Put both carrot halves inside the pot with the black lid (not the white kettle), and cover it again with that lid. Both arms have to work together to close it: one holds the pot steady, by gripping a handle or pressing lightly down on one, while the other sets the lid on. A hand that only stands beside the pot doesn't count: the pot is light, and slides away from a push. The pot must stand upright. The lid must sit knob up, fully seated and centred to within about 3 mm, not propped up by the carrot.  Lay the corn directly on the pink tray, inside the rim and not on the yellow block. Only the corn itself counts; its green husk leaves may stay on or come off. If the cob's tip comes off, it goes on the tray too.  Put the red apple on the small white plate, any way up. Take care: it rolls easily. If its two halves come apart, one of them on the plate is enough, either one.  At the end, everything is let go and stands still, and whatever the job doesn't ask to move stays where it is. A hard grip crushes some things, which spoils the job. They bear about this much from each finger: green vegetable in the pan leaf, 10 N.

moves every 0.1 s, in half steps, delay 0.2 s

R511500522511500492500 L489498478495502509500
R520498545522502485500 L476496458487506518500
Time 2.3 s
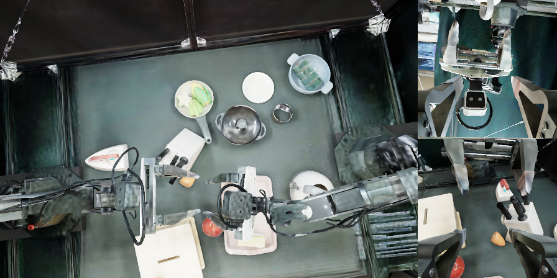C582 R497658240415552506492499400063 L495642242600510503496510599063

R533492578528502472500 L461492421479510531500
R544484600530500464500 L450490402478514541500
R546476610518494458494 L446482389477512547500
R548472612509488455494 L446478389480510550500
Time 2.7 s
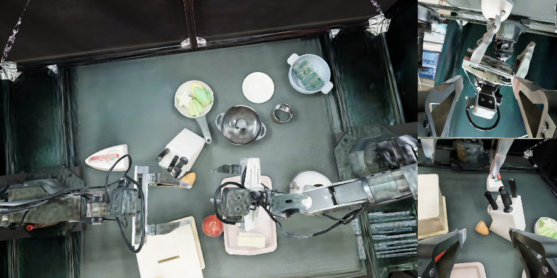C582 R505661254429568518500525403062 L487643230595532496497523597063

R546472610491480464493 L444478388486508553500
R545470606478474472500 L444476388492506555500
R536470596466468495495 L444478390497502558500
R529472587462466512500 L443480394503498559500
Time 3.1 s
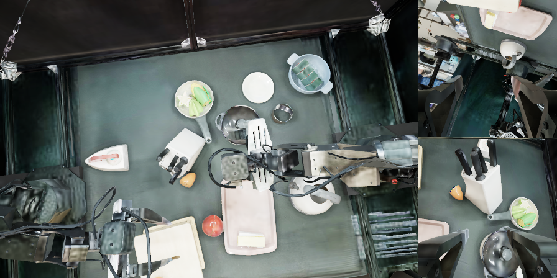C582 R514662273447584510522525406054 L478642213581558489491531595063

R518484567468478524500 L452488412512494556500
R515502549474488522500 L462490430516492553500
R509532524486494514500 L472504445515492537500
R506554515491500507500 L477514452509496520500
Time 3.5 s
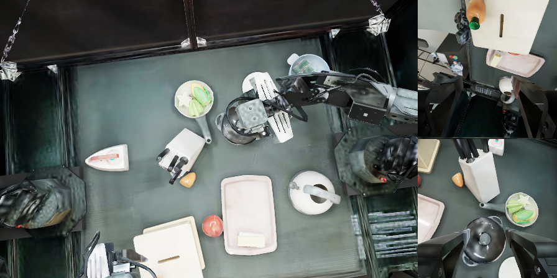C582 R520661287441580486538512408052 L469641198555583494477521595063

R501564508495504503500 L486532461505500507500
R497562504496504501500 L492546471
R496540501 L498556486
R496516499 L499560492
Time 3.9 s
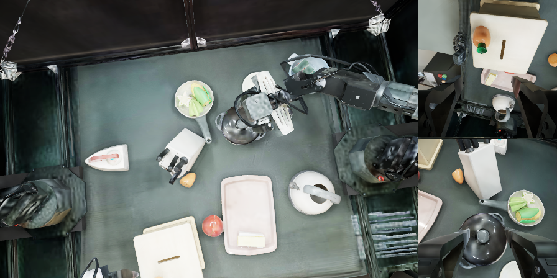C582 R521672288440578482539509408052 L465649191546589499472515595063

R496502501 L501536496
L501516496
L501502496
L501498496
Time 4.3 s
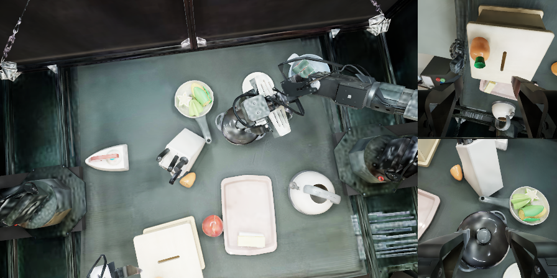C582 R521673288440578482538509408052 L465655191546589499472515595063

L501498496
L501498496
hold
hold
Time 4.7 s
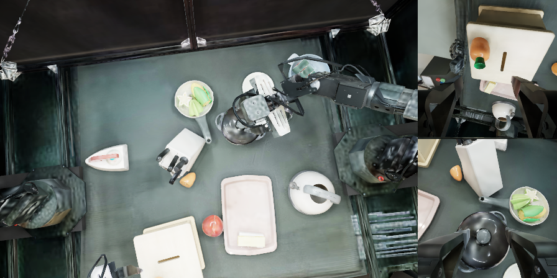C582 R520673288440578482538509408052 L465655191547589499472515595063

L501498496
hold
hold
hold
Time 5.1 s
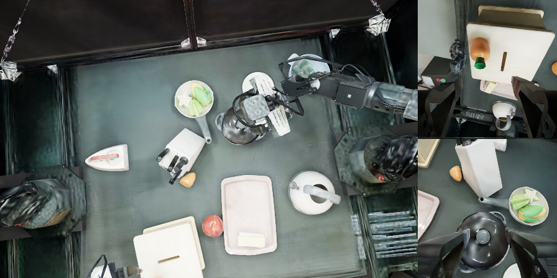C582 R520673288439578482538509408052 L465655191547588499473515595063

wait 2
R500504500
R500512500498500498500
R500512500
R502514500497500495500
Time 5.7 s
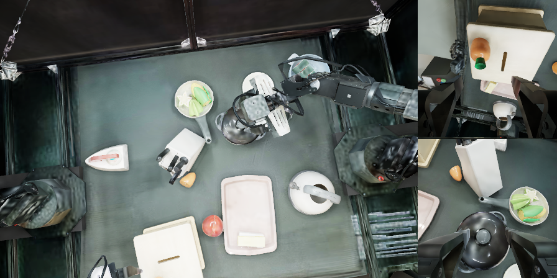C582 R520674288440578482538508408052 L465655191547588500473515595063

R502516500
R502514500499500496500
R500512500499500496500
R502514500497500495500
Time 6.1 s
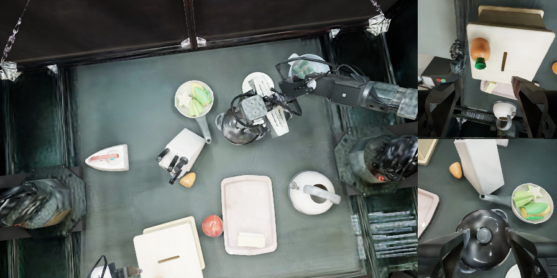C582 R521677288442579481538506408052 L465655191547588500473515595063

R500512500
R500510500499500496500
R500512500
R500512500499500496500
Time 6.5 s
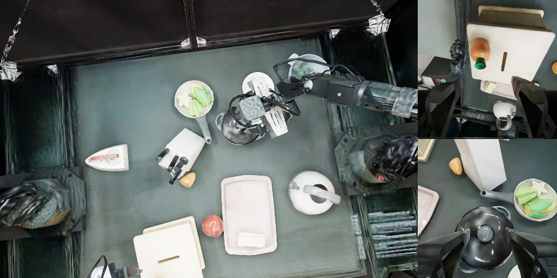C582 R521679288444580480538504408052 L465655190547588500473515595063

R498512498
R501512496497500495500
R498510498
R498506498
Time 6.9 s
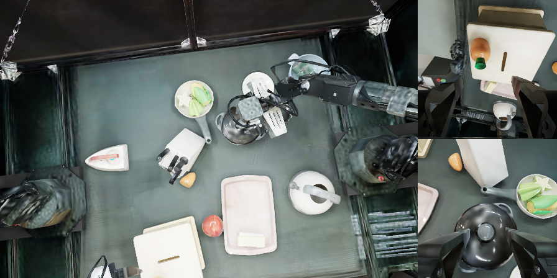C582 R522682288446581479538502407052 L465655190547588500473515595063

R498504500
R498504498498498498500
R500506498
R500506498
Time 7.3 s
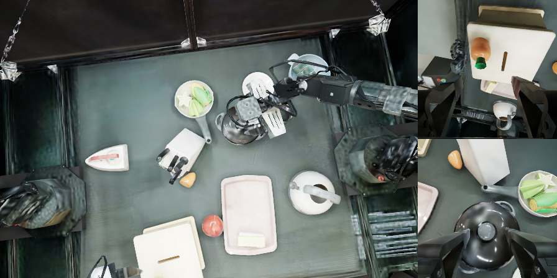C582 R522684288447582478538500407052 L465655190547588499473515595063

R498502500
R498502502500500500500
R500504500
R500504500498500498500
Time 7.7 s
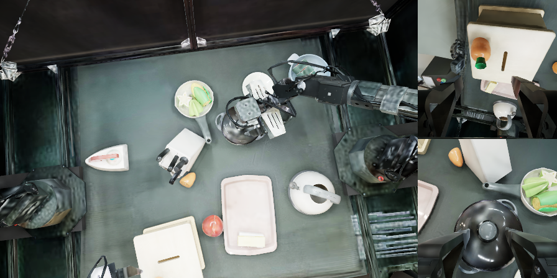C582 R522685288448582477538499408052 L465655190547588499473515595063

R500506500
R500506500
R500500500
hold
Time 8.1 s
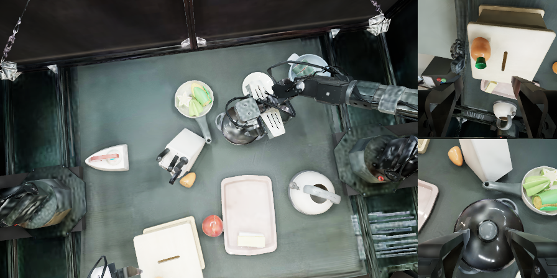C582 R522686288448582477538498407052 L465655190547588499473515595063

hold
R500496500
R500494500
R500492500
R498492500
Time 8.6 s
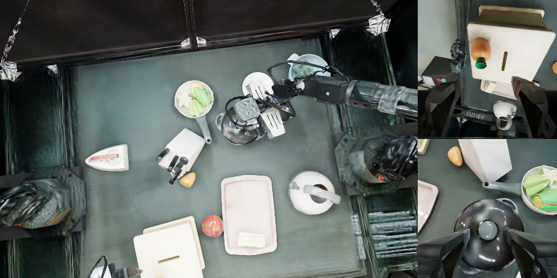C582 R522686288448582477537498407052 L465655190547588499473515595063

R496488501
R496488499
R494490499
R496490499
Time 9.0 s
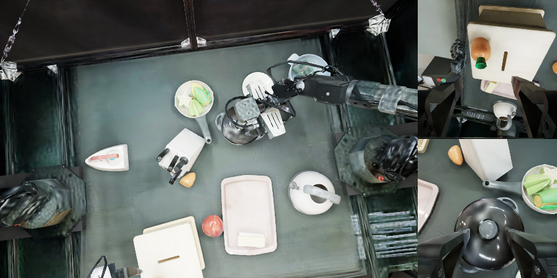C582 R523686288449583477538497407052 L465655190547588499473515595063

R492488501501498504500 L512520488503500505500
R488488500503498507500 L524536473507500509500
R490488502503500507500 L524552473510500514500
R492488501 L517552478510500512500
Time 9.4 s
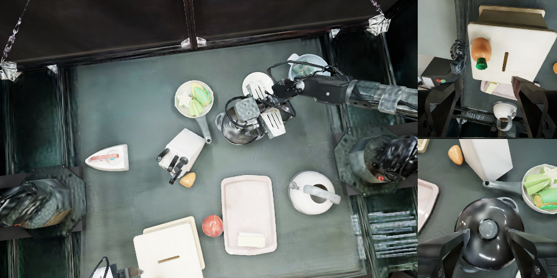C582 R522685288448583477538498408052 L468659188544590502473511596063

R492488501 L510546485508500511500
R494490497 L505528493505500507500
R494490499 L501522496503500507500
R494488497 L500522498503500507500
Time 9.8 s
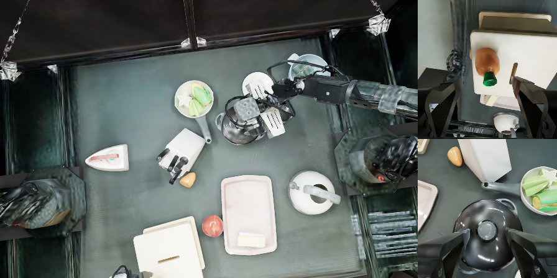C582 R522685288448582477538498407052 L470667186538592506472505596063

R494490499 L500522500505500505500
R494488499 L500520502505500505500
R496490497 L500510500
R494490497 L500510500
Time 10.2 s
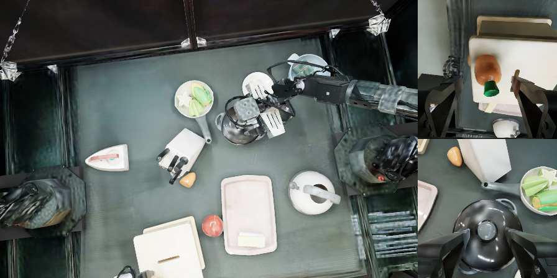C582 R522685288448582478538498407052 L470670186535593508472502596063

R496490497 L500510500502500502500
R494488499 L500514502503500505500
R494490499 L498514502
R494490499 L500506502
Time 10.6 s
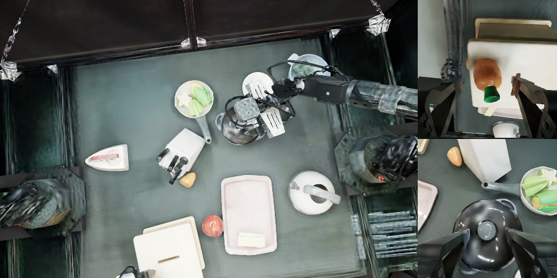C582 R522685288448582478538498407052 L470673185533594510472500596063

R496490497
R494490497
R496490499
R496490497502498502460 L500500502500500500494
R496490497502498502460 L500498502500500500494
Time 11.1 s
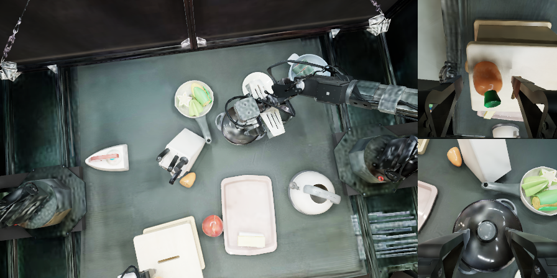C582 R522685288448582478538499407045 L470673186533594510472500596062

R494490499502500502462 L498500502500500500489
R494490499502498502475 L498500502500500500489
R494490499502498502475 L500500502500500500489
R494490499502498502475 L500500500500500500489
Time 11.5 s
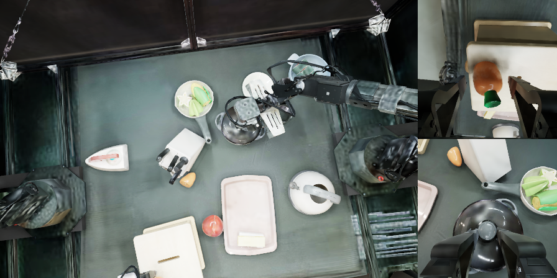C582 R522685288448582478538499407026 L470673185533594510472500596048

R494490499 L498500502502500500489
R494490499 L500500502500500500489
R494490501 L500500502500500500489
R494490499 L500500502500500500489
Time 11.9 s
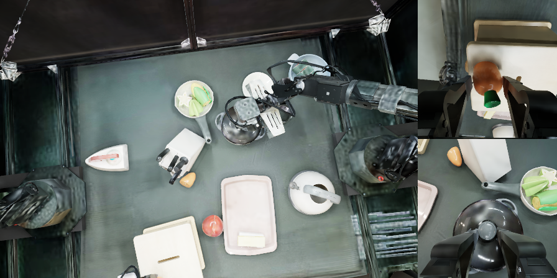C582 R522685288448582478538499407026 L470673186533594510472499596038

R494490499 L500500502500500500489
R494490499 L500500502500500500494
R496490499 L498500502500500500494
R494490499 L500500500500500500494
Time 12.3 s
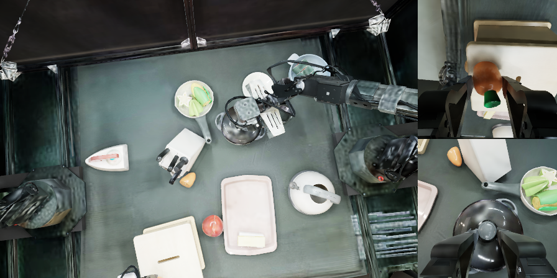C582 R522685288448582478538499407026 L470673186533594510472500596036

R494490499 L500500500500500500504
R494490501
R494490501
R496490501
R494488499
R494490499
R494490499
R494490501
R494490501
R494490499
R494490501
R494490501
R494490501
R494490501
R494490501
R494490501
R494490501
R494490501
R496490501
R496492499
R494490501
R494492499
R496490501
R496492499
R494480501501500504490 L498476502
R491468503503500509490 L500452500
R491448503503500507490 L508420513
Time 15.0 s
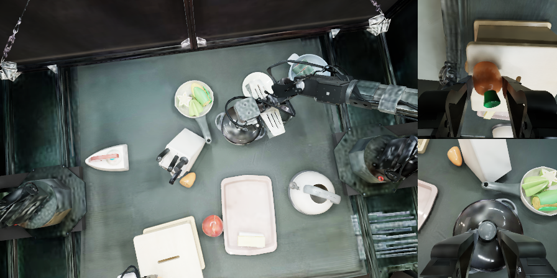C582 R522685288448582478538499408026 L469673186532594510472499596036

R492432501503500507490 L516402529
R511412506 L533428566501482496500
R530398513 L546464596501462496500
R569418526502502500490 L558492614501456496500
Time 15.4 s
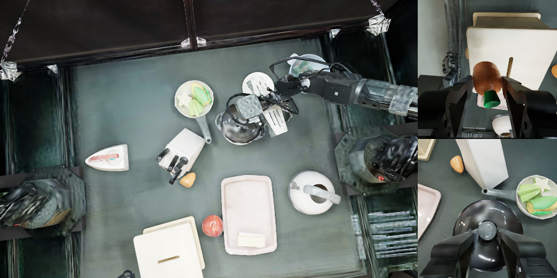C582 R523674288446581478539501408026 L473659192532594512467499595036

R598444537 L563504623501458496500
R617470540498502500490 L563512623501460494500
R628488535 L565512623503460494500
R625496531494502497490 L563514621503460496500
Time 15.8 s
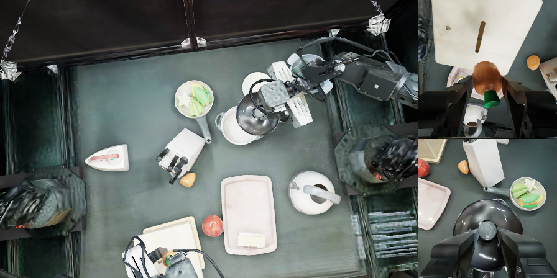C582 R536664293446581479539503408026 L481659210530593519447499585036

R617498528494504497490 L565512623501460494500
R594520518495502495490 L563512623501460494500
R573538515 L562512625501460494500
R544558505 L563512623503460496500
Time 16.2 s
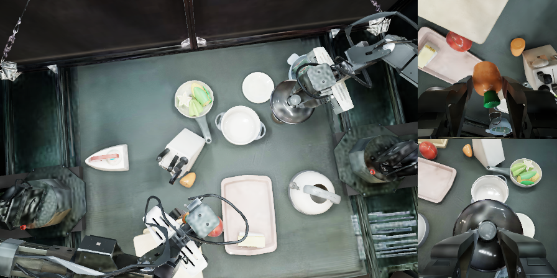C582 R558663300446582479538502408026 L493662234526592528426500568036

R524568500 L562510625503460496500
R509550495494502499490 L560510624503460496500
R503528494494504499490 L560510624503460494500
R503514494494502499490 L560510626503460494500
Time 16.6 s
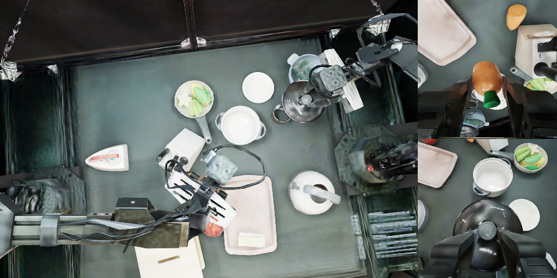C582 R562671301447582479539502408026 L503664252521592534414501551036

R503512494 L560508624503460494500
R501510494 L558506626503460494500
R501510494 L558504624503460494500
R503510494 L547510604501462496500
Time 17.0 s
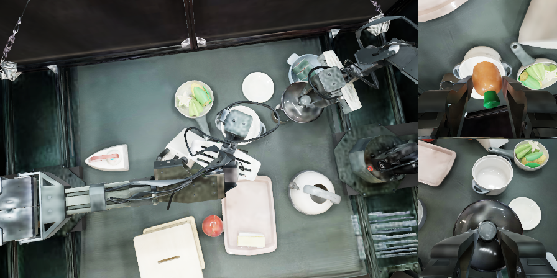C582 R562671301447582479539502408026 L514667274514591539404503529036

R501510494 L538512587501464494500
R501510494 L527528563503476496500
R501510494 L521540548503490496500
R501510494 L514550530
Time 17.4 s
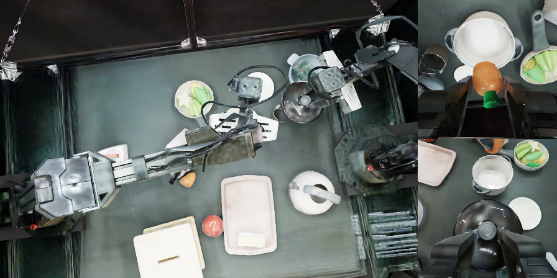C582 R562671301447582479539502408026 L522674290507591541400503508036

R501510494 L510552518
R503510494 L500534510
R503508494 L497516504
R503506496 L495500505
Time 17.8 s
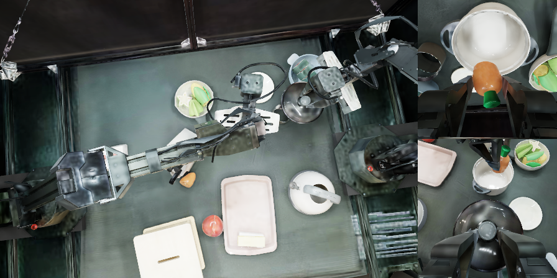C582 R562672301447582478539501408026 L524682293508590542400505508036

R501506496 L495496505
R500504498 L495496507
R501506496 L495496505
R501506496 L495494505
R501506496 L495494505
R501506496 L495494505
R501506496 L495494505
R501506496 L495494505
R501506496 L495494505
R501506496 L497492504
R503506496 L498494502
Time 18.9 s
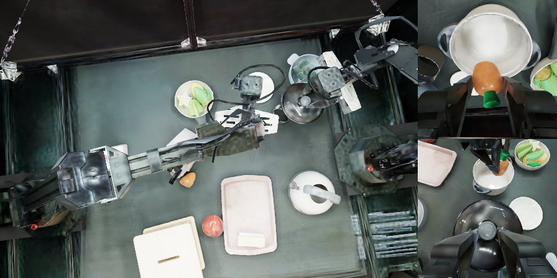C582 R562672301447582478539501408026 L523683293507590542400505508036

R500504498 L498492502
R500504498 L498490502
R500504498 L500490500
L500488502
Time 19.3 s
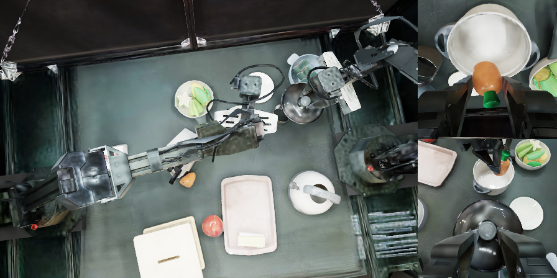C582 R562672301447582478539500408026 L523683293507590542400504508036

L502488500
L500488502
L500488502
L500488502
L502486500
L500486502
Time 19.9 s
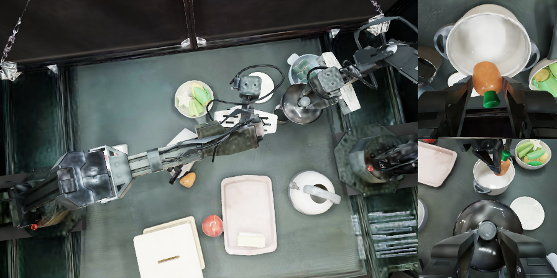C582 R563673300447582477538499408026 L523683293507590542400504507036

L502486500
L499506506500498500500
L499524508499500504500
L499544508499500506500
L501556506499500508500
L504546503
L504536503
L506530499498500502500
